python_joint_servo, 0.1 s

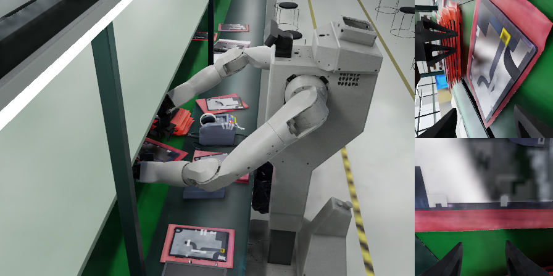R joints -69 -43 96 71 -21 -48 49, 667 -264 55, 5 -1 -100, 92 -39 5, 43. L joints 53 21 -77 -48 -59 -51 -16, 686 -44 65, 5 -91 -40, -4 40 -92, 57. Camera 157 1516 1313, 13 -82 -56, -99 -15 0
right.servo_j([-1.201, -0.752, 1.676, 1.241, -0.369, -0.832, 0.854])
right.gripper.move(0.043)
left.servo_j([0.917, 0.365, -1.346, -0.838, -1.022, -0.898, -0.279])
left.gripper.move(0.057)

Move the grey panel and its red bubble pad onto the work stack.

right.servo_j([-1.186, -0.747, 1.655, 1.230, -0.331, -0.838, 0.881])
left.servo_j([0.944, 0.348, -1.401, -0.812, -1.012, -0.884, -0.311])
